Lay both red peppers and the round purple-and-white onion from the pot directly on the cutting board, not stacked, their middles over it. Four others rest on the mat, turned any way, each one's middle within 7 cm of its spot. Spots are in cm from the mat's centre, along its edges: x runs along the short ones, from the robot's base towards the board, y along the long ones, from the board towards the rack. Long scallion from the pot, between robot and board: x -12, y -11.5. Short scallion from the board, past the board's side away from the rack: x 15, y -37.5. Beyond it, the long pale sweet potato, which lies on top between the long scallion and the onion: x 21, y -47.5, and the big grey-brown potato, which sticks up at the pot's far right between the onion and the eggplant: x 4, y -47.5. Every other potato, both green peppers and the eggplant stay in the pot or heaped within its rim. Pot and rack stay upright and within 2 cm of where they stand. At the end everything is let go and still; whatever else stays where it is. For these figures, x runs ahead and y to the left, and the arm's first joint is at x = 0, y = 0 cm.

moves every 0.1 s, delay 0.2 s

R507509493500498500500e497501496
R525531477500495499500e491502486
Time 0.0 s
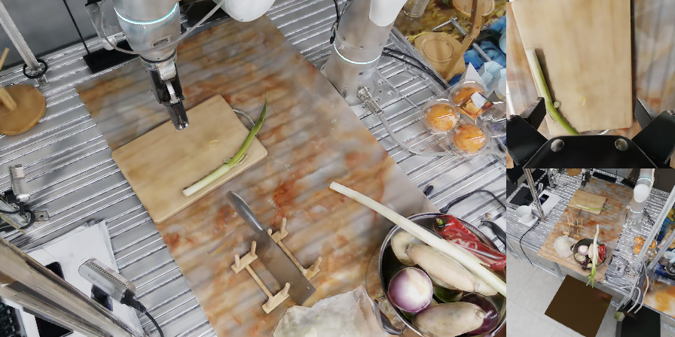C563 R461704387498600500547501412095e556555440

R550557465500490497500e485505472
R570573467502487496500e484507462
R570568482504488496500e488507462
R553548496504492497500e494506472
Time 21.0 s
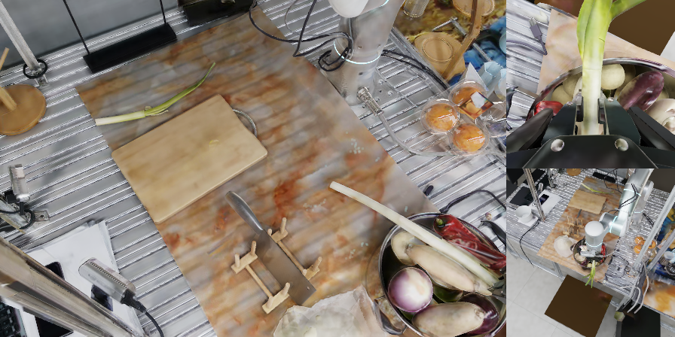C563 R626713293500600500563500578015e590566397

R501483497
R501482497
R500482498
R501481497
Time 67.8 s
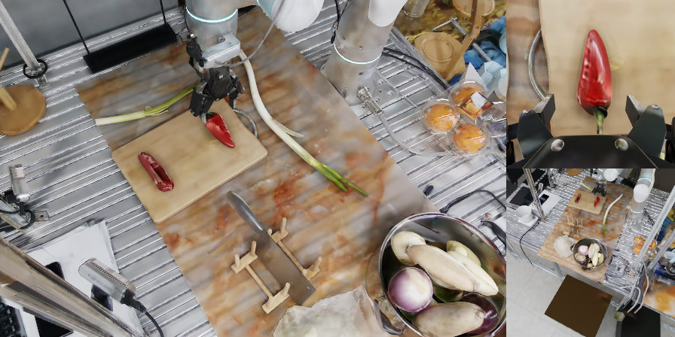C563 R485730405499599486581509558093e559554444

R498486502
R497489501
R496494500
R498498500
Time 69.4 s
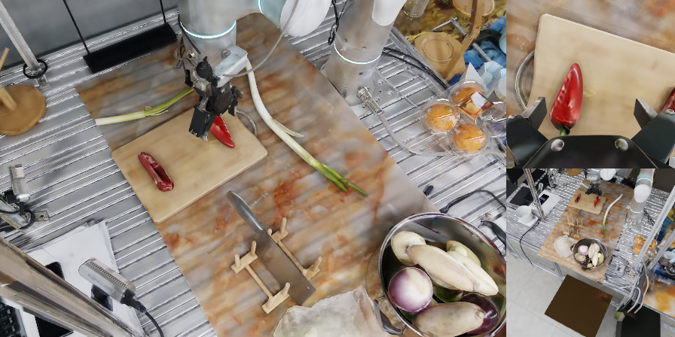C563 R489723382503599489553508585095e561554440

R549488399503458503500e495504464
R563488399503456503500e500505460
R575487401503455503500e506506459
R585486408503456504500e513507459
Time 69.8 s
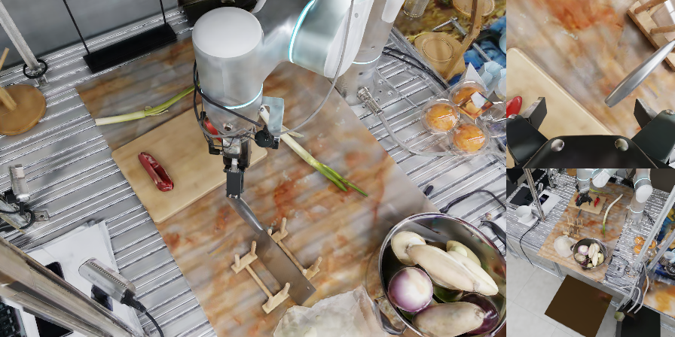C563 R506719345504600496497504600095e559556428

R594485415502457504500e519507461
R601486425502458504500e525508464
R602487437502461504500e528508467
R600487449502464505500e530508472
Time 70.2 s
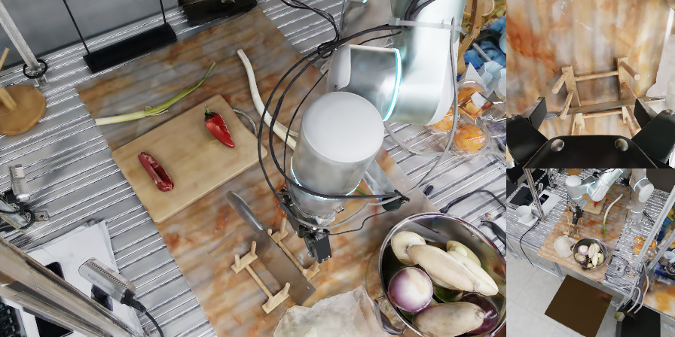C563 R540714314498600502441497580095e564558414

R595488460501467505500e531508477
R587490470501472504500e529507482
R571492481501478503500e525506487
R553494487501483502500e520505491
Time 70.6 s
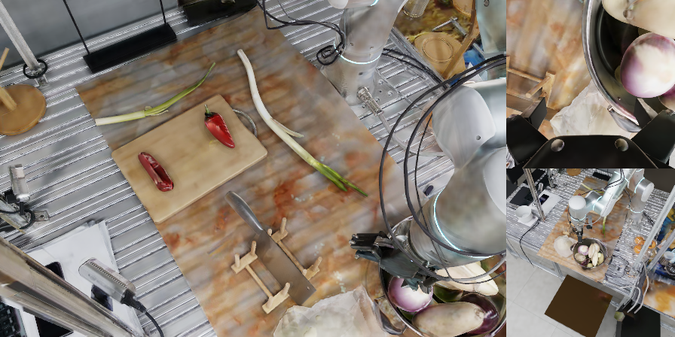C563 R576709298490599503411490545095e574561405

R532497492500490501500e513503494
R514499496500497501500e506502497
R503501499
hold
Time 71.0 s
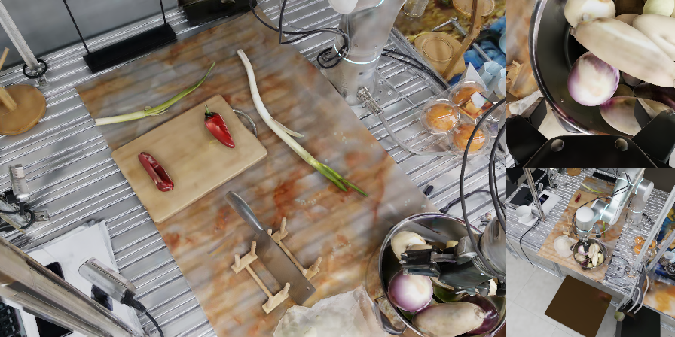C563 R590707294488599502406488531095e580562402

R501502500
R501501501
R501501501
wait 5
R501507501
R501513500
R500517502
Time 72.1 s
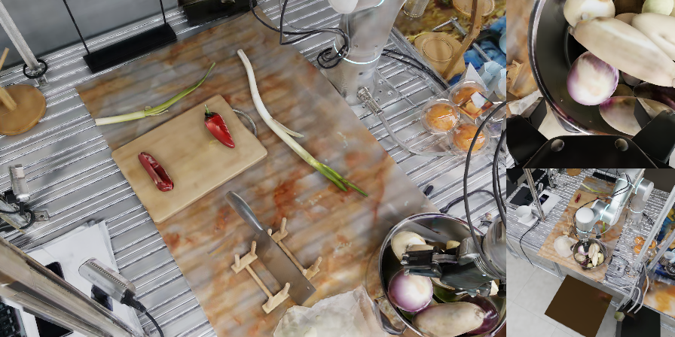C563 R590707294488599502406488531095e581562401

R499518503
R499512502
R498512502
R498513500
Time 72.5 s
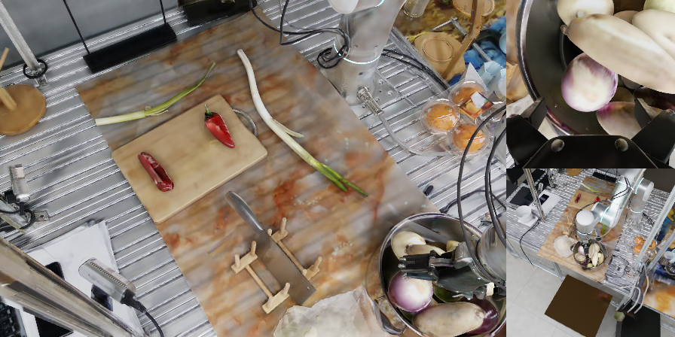C563 R590713294488599502406487531095e582564399

R497515502
R497513503
R497511502
R497511501
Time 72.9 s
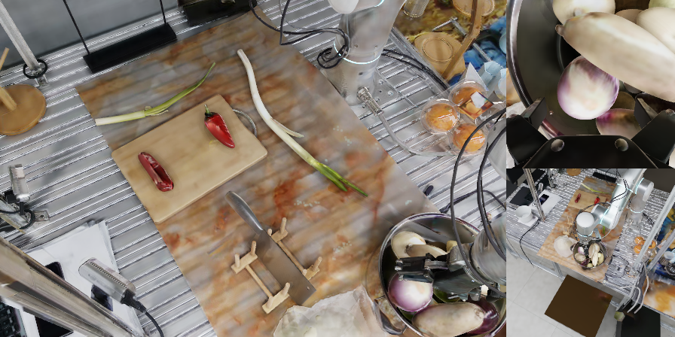C563 R590718294488599502406488531095e582565397

R496511501
R496511501
R497507501
R497507501
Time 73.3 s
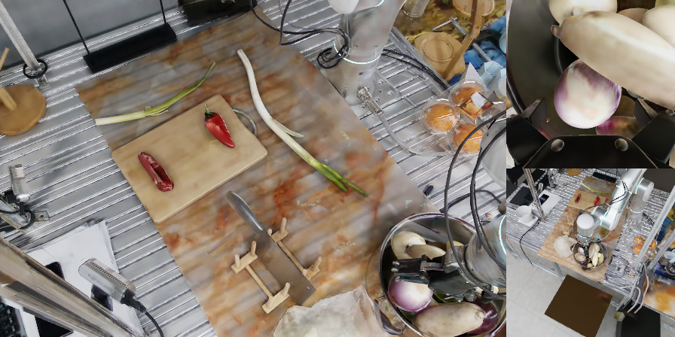C563 R590722294488599502406488531095e583566395

R497507500
R496507501
R496507501
R496507500
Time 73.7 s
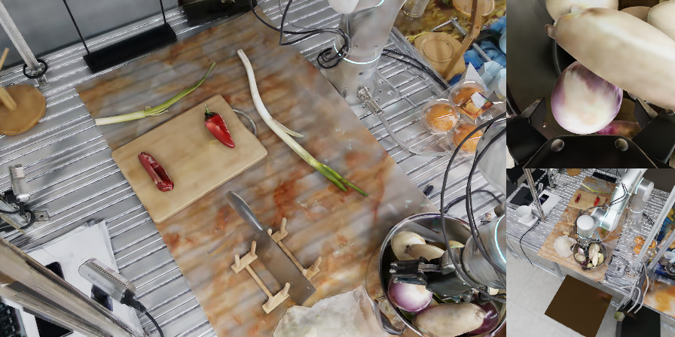C563 R590724294488599502406488531095e584566394

R496507500
R496506500
R496505500
R496504500
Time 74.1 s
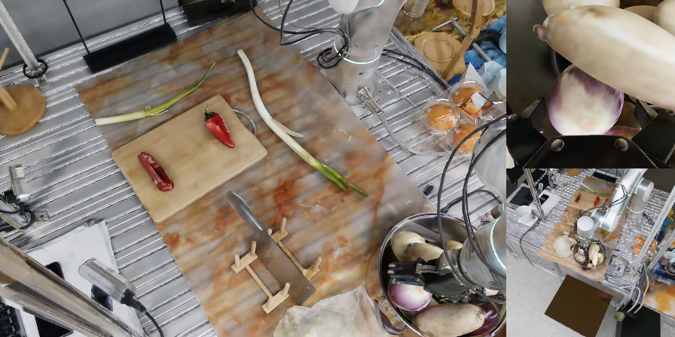C563 R590726294488599502406488530095e584567393

R496504501
R497504501
R497504500
R497504500
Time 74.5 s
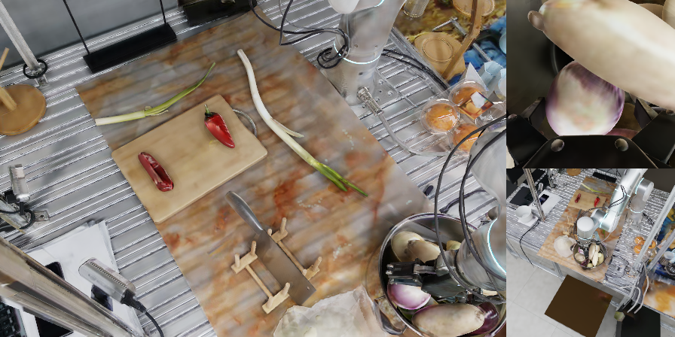C563 R589728295488599502406487531095e584568392

R498503500
R499503500
R499504500
R499505500
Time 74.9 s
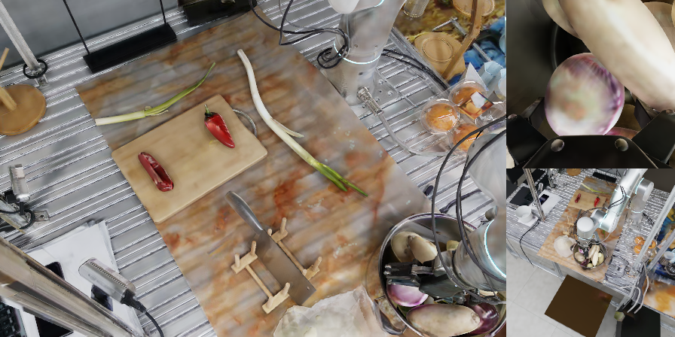C563 R589729295487599502406487531095e584568391

R499505501
R499504501
R499503501
R499502501
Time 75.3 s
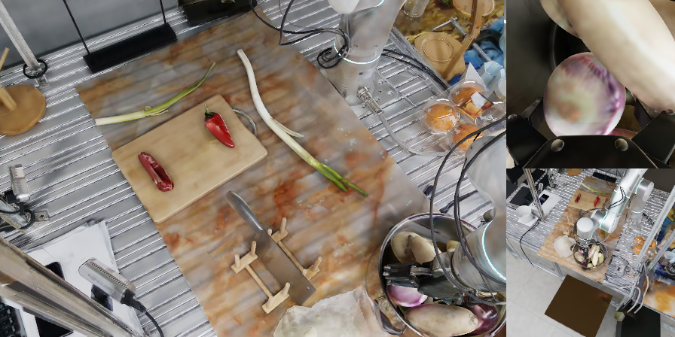C563 R588730294487599502406487531095e585568391

R499502502
R499502502
R499502502
R499502502
R499501502
R500501501
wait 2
R500501501500499500460
R500501501500499500460
R500501501500500500460
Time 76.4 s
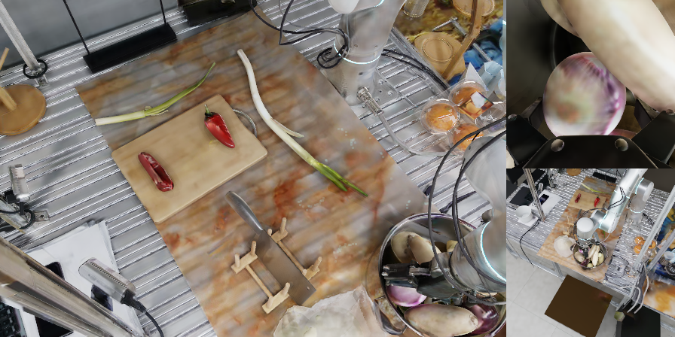C563 R588730294487599502406487531095e584569391

R502500501500500499460
R503500501500500499460
R503500501500500499460
R503500500500500500460
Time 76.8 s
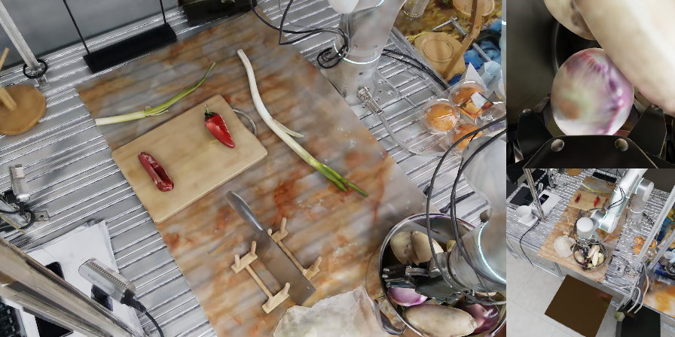C563 R587730294487599502406487531081e584569391

R503500500
R503500500
R503499500
R503499500
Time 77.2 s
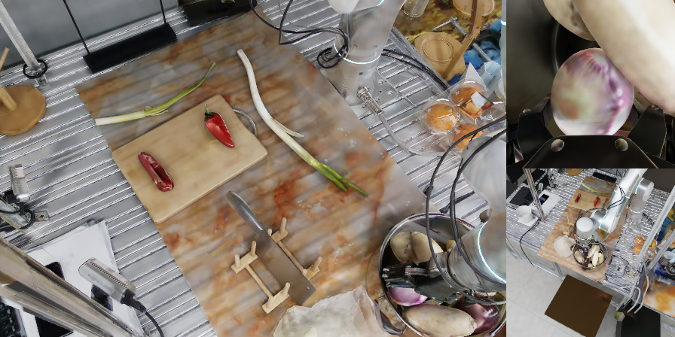C563 R587730295487599502406487531081e584568391

R502494500
R501488500
R501483498
R502483495
R502482494
R501481495
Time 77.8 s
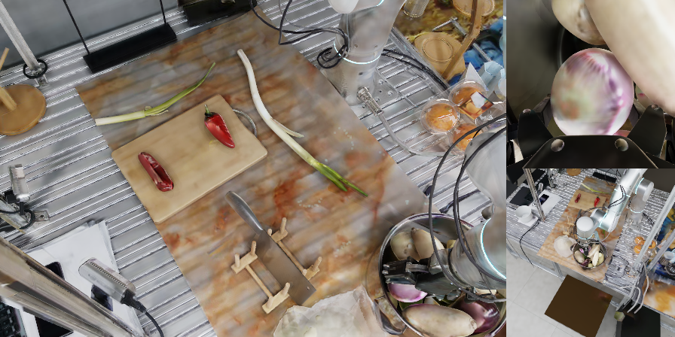C563 R587727296487599503406487530081e584567393

R500479495
R500479494
R499479494
R499480494
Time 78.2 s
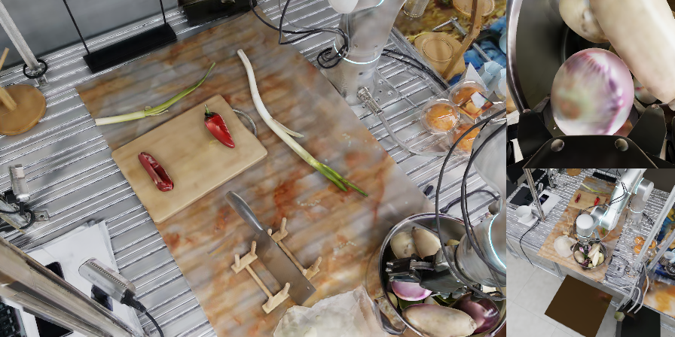C563 R587721296487599503406486530081e582565396

R499480494
R499480494
R499480494
R499479494
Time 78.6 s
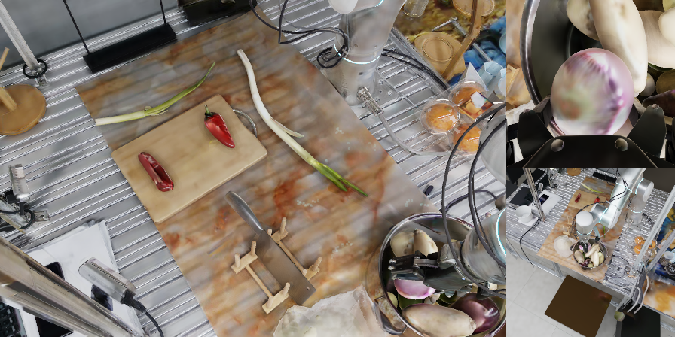C563 R586716296487599503406486530081e581564398

R499479495
R499482495
R499483495
R499482496
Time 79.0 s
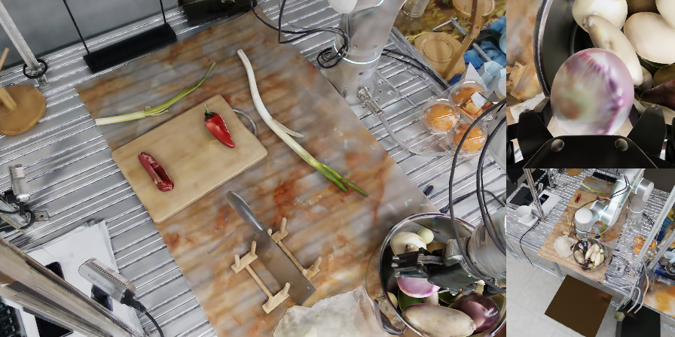C563 R586710295487599503406487530081e580562401

R500480495
R500480494
R500480494
R500480495
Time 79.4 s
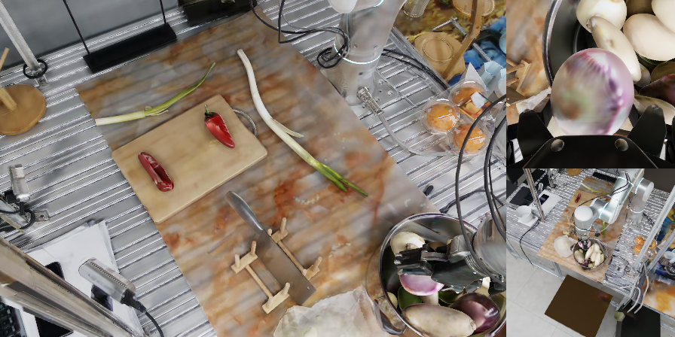C563 R586705295487599503406487530081e579561403

R500486495
R500491495
R499495497
R499496498
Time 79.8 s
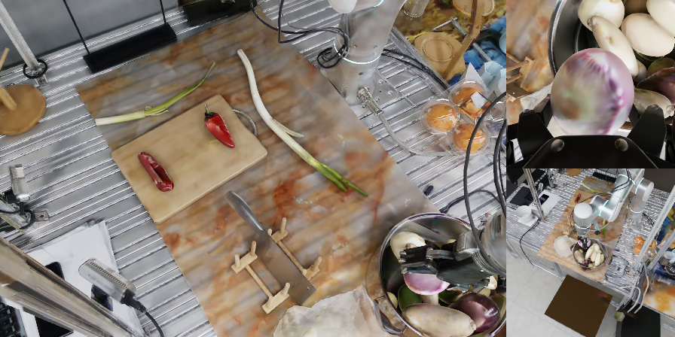C563 R586701295487599503406487530081e579561405

R499496497
R499496497
R499496498
R499496497
R499496497
R500496497
R500496498
R499496498
R499497498
R493497498499503499490e497499502
R476498499499510499490e492498503
R450500502498519499490e485497505
R425502508497528499490e478496509
R405504519497537498490e473495513
